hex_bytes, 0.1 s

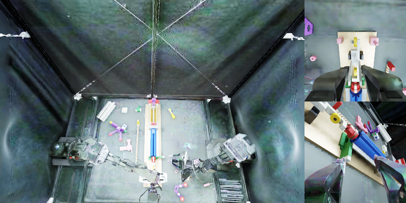R 145 1120 155, -92 32 21, -12 -77 62, 48. L 31 1098 57, 3 100 2, -100 3 1, 21. Camera 1216, 2 89 45, 100 -2 0

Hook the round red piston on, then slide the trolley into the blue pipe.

80080080080080080032B7D2800803800800800FFF
